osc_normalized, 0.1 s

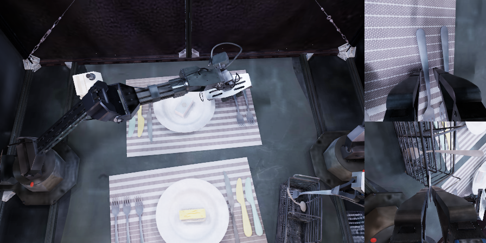R -125 -350 170, 18 56 -81, 29 76 59, 2. L 252 -153 18, 28 -38 -88, 6 -91 41, 16. Camera -275 29 933, 43 0 -90, -3 -100 -2

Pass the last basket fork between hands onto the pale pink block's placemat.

[-0.002, 0.000, 0.002, -0.005, -0.001, 0.000, 1.00, 0.003, 0.000, 0.011, 0.000, 0.000, 0.000, 0.36]
